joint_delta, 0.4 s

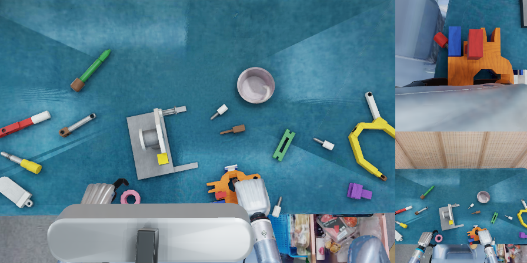R joints 22 -103 -5 -115 -51 85 -64, 231 -148 32, -8 39 -92, 98 20 0, 35, tips -17 92 119, -34 116 143, -35 76 91, -47 74 74, -61 70 60. L joints -12 -91 6 -107 68 69 32, 219 177 34, -4 -67 -74, 100 -5 0, 80, tips 14 79 137, 30 142 150, 31 83 91, 43 84 73, 56 79 58. Camera 235 -33 1152, 16 0 -99, 1 -100 0

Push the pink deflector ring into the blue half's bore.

R500500500500500500500465 L503473497517494504509504i500500500
